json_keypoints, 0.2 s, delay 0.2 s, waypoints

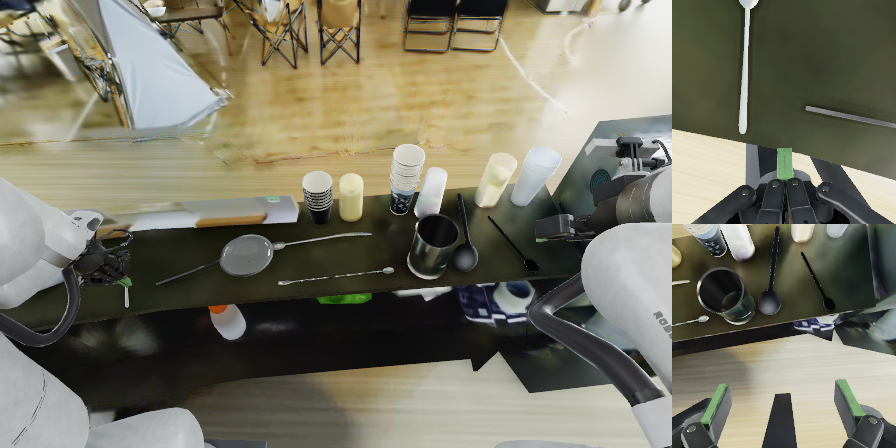R 346 -365 392, 46 -1 -89, -1 -100 0, 91. L 404 567 89, 7 -16 -98, 55 -82 17, 0. Camera -5 -6 868, 61 4 -79, 4 -100 -2
{"right": {"points": [291.3, -364.3, 498.4, 347.1, -309.5, 391.8, 345.5, -420.3, 391.7]}, "left": {"points": [395.8, 586.9, 206.9, 409.6, 558.8, 90.6, 398.3, 575.5, 87.0]}}

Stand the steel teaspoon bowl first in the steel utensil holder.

{"left": {"points": [395.7, 586.8, 206.4, 409.4, 558.8, 90.1, 398.3, 575.1, 86.6]}}
